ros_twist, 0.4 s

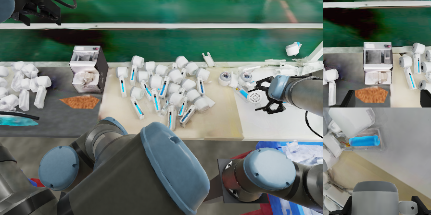R 306 -383 90, 20 54 -82, -85 -32 -42, 77. L 370 350 413, 48 -2 -88, -1 -100 2, 88. Camera -118 6 753, 51 0 -86, 0 -100 0

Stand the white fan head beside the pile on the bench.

right_twist: {linear: {x: -0.146, y: 0.141, z: -0.057}, angular: {x: 0.79, y: 0.78, z: -0.34}}
right_gripper: {position: 0.037}
left_twist: {linear: {x: 0.000, y: 0.000, z: 0.000}, angular: {x: 0.00, y: 0.00, z: 0.00}}
left_gripper: {position: 0.088}
